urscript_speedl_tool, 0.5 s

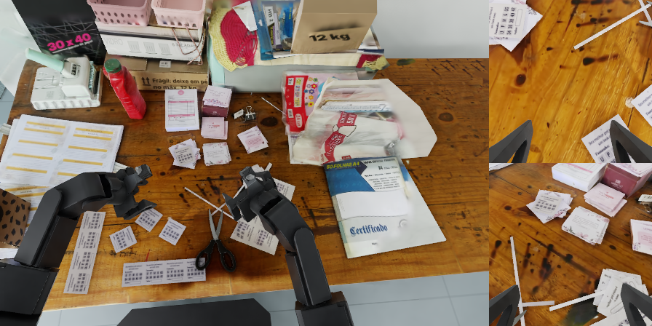R 49 737 298, -51 57 65, 77 -4 64, 88. L -191 774 282, 55 79 27, 44 0 -90, 68. Camera 821, 8 89 44, 100 -8 0

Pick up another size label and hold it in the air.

speedl(in_tool([0.024, -0.031, 0.024, 0.38, -0.14, -0.24]), a=5) # right
rq_move(49) # right
speedl(in_tool([-0.098, 0.081, -0.073, 0.04, 0.12, -0.05]), a=5) # left
rq_move(78) # left
